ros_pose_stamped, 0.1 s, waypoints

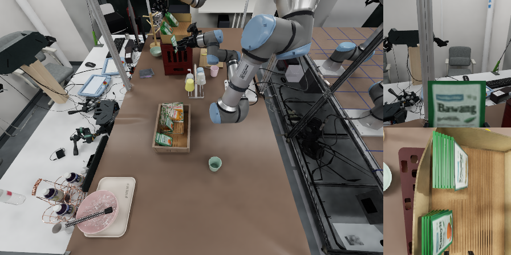R 646 -414 451, -34 0 -94, -94 1 34, 24. L 528 6 414, 91 -25 -32, -27 -96 0, 65. Camera 382 1113 1013, 2 -57 -82, -100 -3 -1
right_pose: {position: {x: 0.6457, y: -0.4139, z: 0.4510}, orientation: {x: 0.695, y: -0.698, z: -0.121, w: 0.122}}
right_gripper: {position: 0.0244}
left_pose: {position: {x: 0.5282, y: 0.0061, z: 0.4136}, orientation: {x: 0.805, y: -0.111, z: 0.577, w: 0.077}}
left_gripper: {position: 0.0650}

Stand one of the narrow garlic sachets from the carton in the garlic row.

right_pose: {position: {x: 0.6463, y: -0.4140, z: 0.4502}, orientation: {x: 0.696, y: -0.697, z: -0.120, w: 0.122}}
right_gripper: {position: 0.0252}
left_pose: {position: {x: 0.5210, y: -0.0157, z: 0.4407}, orientation: {x: 0.801, y: -0.113, z: 0.583, w: 0.081}}
left_gripper: {position: 0.0490}
